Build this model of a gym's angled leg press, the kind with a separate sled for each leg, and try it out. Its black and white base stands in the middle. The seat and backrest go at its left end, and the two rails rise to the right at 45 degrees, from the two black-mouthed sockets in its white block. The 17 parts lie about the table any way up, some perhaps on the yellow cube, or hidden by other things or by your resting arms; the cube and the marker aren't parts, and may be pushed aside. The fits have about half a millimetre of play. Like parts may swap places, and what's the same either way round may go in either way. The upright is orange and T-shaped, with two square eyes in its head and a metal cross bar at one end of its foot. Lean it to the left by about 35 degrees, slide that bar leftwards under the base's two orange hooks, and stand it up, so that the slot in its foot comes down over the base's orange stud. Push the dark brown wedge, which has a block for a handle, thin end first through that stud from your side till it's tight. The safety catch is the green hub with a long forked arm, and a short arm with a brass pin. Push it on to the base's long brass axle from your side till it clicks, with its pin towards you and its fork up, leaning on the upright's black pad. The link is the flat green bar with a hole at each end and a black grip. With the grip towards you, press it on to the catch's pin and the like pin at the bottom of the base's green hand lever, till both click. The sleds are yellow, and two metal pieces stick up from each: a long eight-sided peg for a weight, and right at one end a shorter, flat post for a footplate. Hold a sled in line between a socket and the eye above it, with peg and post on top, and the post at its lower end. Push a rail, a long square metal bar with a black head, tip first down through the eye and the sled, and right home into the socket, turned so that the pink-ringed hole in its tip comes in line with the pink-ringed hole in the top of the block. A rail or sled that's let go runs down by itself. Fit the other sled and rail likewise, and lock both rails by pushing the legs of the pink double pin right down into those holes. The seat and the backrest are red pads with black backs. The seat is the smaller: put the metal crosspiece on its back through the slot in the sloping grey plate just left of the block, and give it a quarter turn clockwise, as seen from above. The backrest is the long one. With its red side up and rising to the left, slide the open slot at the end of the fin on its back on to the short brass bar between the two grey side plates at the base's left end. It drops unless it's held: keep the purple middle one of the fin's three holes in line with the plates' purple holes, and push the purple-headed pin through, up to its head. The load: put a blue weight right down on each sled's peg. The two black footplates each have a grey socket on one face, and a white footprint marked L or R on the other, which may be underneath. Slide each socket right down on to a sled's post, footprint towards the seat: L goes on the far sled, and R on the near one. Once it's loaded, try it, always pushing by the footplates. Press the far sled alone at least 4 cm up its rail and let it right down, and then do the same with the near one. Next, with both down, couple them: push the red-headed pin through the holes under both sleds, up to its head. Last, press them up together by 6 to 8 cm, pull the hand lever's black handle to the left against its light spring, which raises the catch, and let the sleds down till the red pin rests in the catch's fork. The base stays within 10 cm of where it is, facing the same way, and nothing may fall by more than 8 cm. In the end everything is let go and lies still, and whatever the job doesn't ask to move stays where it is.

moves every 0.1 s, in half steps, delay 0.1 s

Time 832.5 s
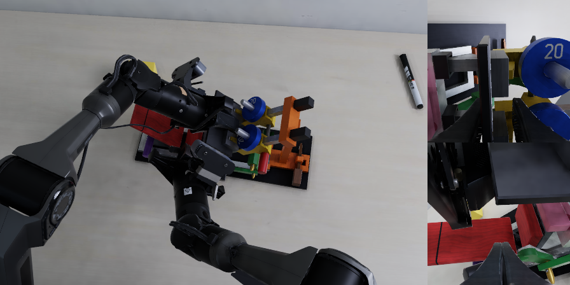C566 R487713339487548587575562477000 L509705347576564497564424487025

L496506500
L496506500
L496506500
L496506500
L496506500
L496504500
L498504500
hold
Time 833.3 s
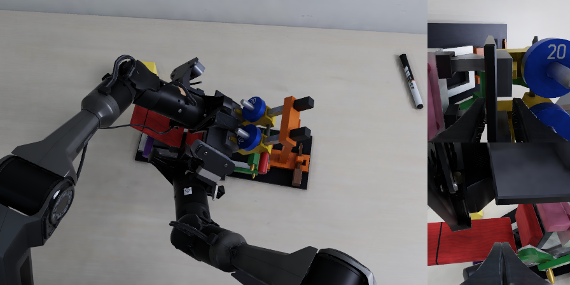C566 R487713339487548587575562477000 L508705347577564497564424487025

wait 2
L504498498498500498494
L508492497498500498494
L508494497
L510490497
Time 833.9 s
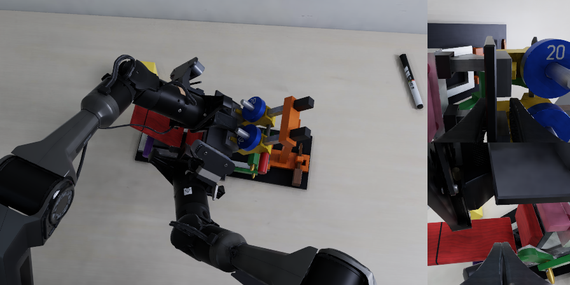C566 R487713339487548587575562477000 L508705347577564497563423488020

L514486496
L514486496
L514484496
L518480496
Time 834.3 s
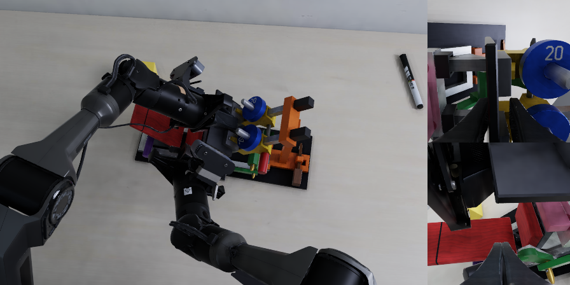C566 R487713339487548587575562477000 L508704347577564497563423490020

L518480496
L521476493
L525474493
L525474493
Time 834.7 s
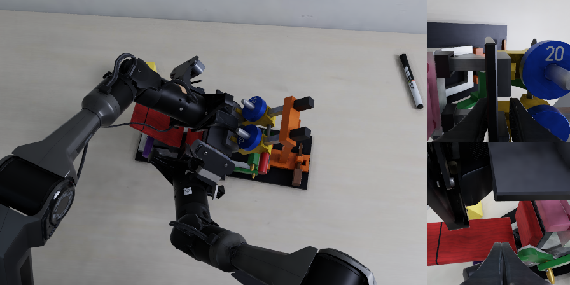C566 R487713339487548587575562477000 L509704347576565497565424490020

L527470493
L531466490
L531466490502504496500
L531466490501504494500
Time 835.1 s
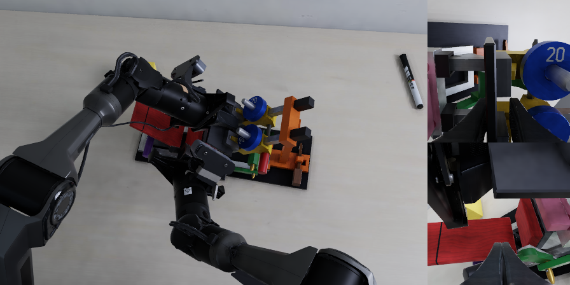C566 R487713339487548587575562477000 L509704347575566497566425491020

L529466491503504494500
L529466491503504494500
L529466491503504492500
L529468491503504492500
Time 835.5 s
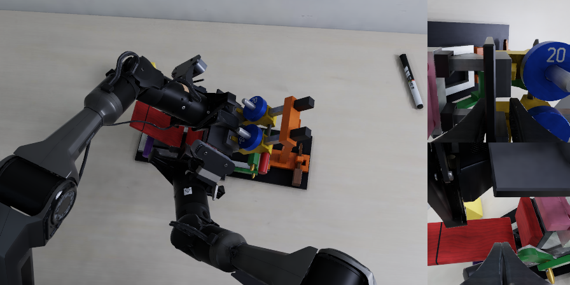C566 R487713339487548587575562477000 L509704347574567497566426491020

L529468491503504492500
L529466491503504492500
L529466491503504492500
L529468491503504492500
L527472493503504492500
L523478493503504492500
L523480493503504492500
L521486493503502492500
L517490494501502492500
L517492494501502494500
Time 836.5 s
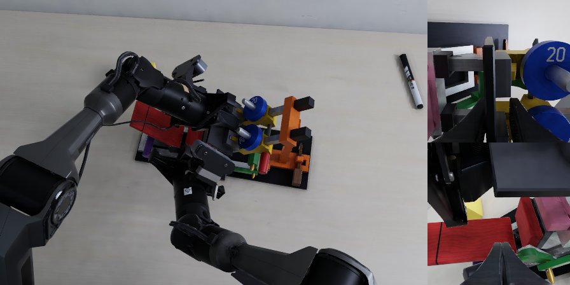C566 R487713339487548587575562477000 L509704347575566497566425490020

L516496496501502494500
L512502497
L512504497
L516500496
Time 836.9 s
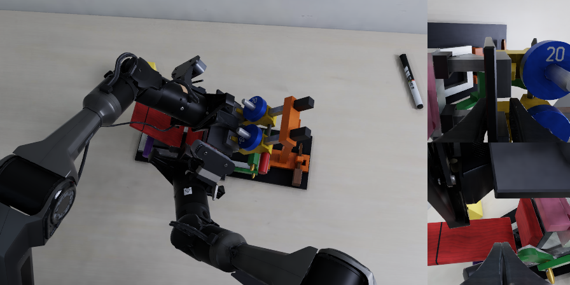C566 R487713339487548587575562477000 L509704347576565497564424489020

L522494495
L525490493
L527488493
L529486493
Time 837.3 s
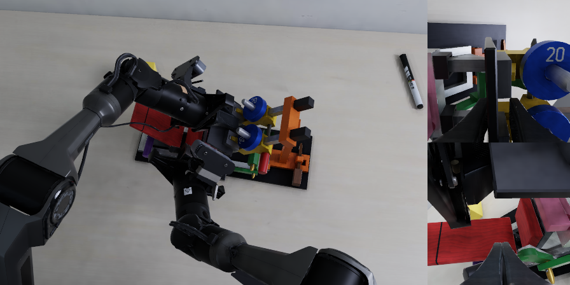C566 R487713339487548587575562477000 L509704347576565497564424490020

L533482492
L537478490
L539476489
L541472489
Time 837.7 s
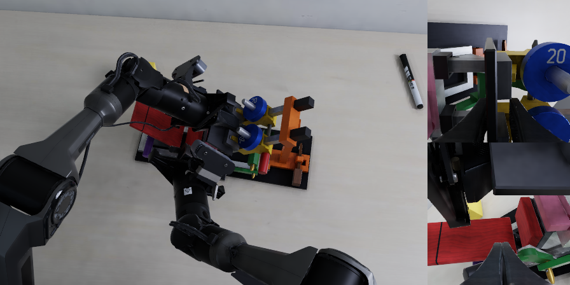C566 R487713339487548587575562477000 L509704347575566497565425491020

L545468487504504496500
L547466486503504494500
L543470487503504494500
L537474488501502494500
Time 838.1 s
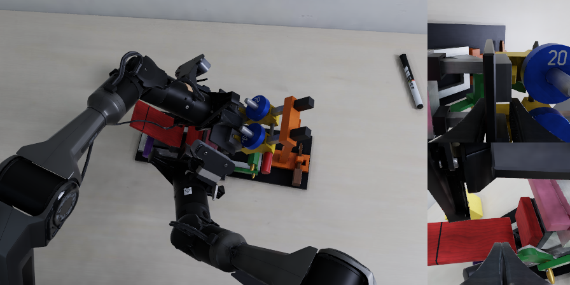C566 R487713339487548587575562477000 L511703347575566497566425490020

L535476488501502494500
L535476488501502494500
L533478488503504494500
L533478488503504494500
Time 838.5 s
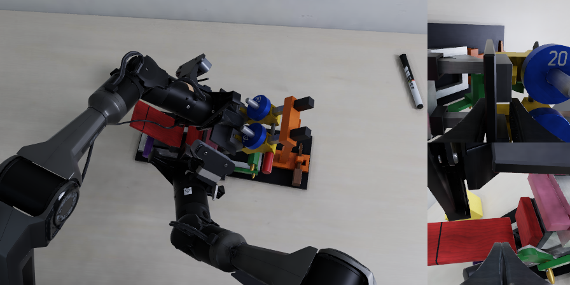C566 R487713339487548587575562477000 L511703347575566497566425491020

L533478488503504494500
L533478488503504494500
L537472488503504494500
L541468485503504494500
L541468485503504494500
L545464485503504494500
L546460484503504492500
L545462485501504492500
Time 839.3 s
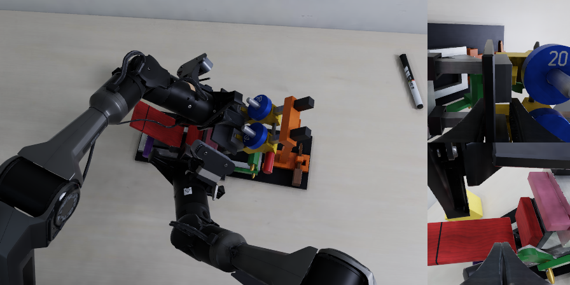C566 R487713339487548587575562477000 L512702347574567497567426490020

L539468485501504492500
L533472486501502492500
L531476486501502494500
L531476486501502494500
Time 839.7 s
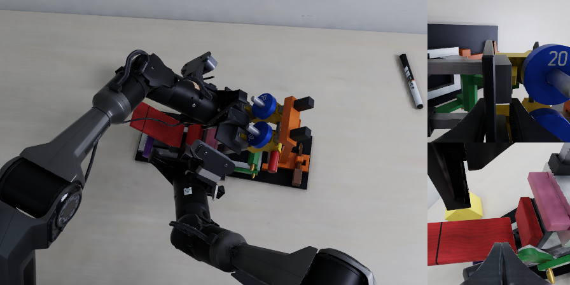C566 R487713339487548587575562477000 L514701347575567497566426490020

L531476486501502494500
L531476486501502494500
L531476486501502494500
L531476486501504494500
L531476486501504494500
L531476486501504494500
R510500499 L531476486501504494500
R520498496 L529476487501504494500
R527498493 L529476487501504494500
R529492493 L529476487501504494500
R529486493 L529476487501504494500
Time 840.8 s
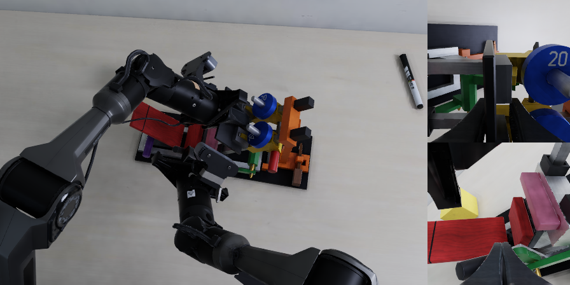C566 R489713338488548587575561476000 L514701347575567497566426490020

R527482489 L529476487501504494500
R521478477 L525480489501502494500
R515476470 L523484489
R510476469 L519486490
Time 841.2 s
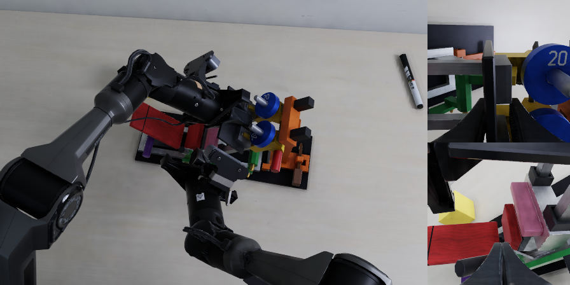C566 R493711336488548587575562477000 L515699346575566497565425489020

R509478471 L517488490
R509482475 L517488490
R512486478 L517488490
R510486481 L517488490
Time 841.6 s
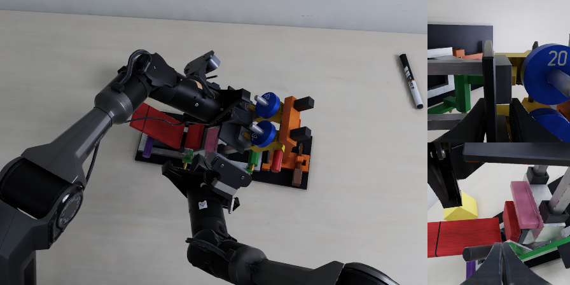C566 R494709331487548587575563477000 L515699346575566497565425490020

R510488485 L517488490
R510488485 L517488490
R510488483 L517488490
R509490487 L517488490
